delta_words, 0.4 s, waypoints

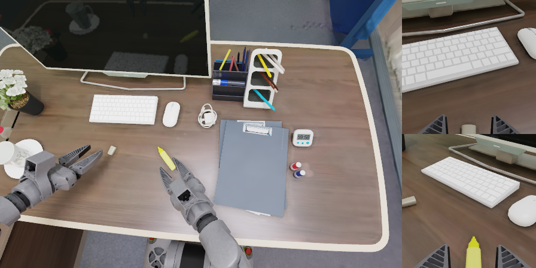R -163 685 122, -54 49 68, 79 0 62, 44. L -435 674 176, 27 68 68, 93 1 -38, 44. Base. Camera 787, -8 94 32, 100 8 0

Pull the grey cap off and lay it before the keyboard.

R right 0 tipaway 0 open 2 L down 1 near 1 tipaway 0 open 2 B500500500
